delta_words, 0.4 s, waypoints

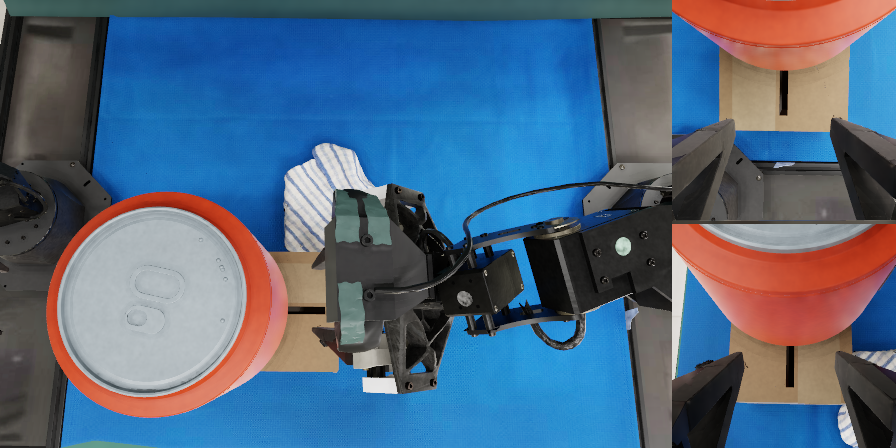R -11 444 33, -71 71 -3, -3 1 100, 50. L -313 450 30, 50 87 2, 1 2 -100, 51. Camera 793, -1 98 21, 100 1 0

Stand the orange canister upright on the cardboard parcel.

done
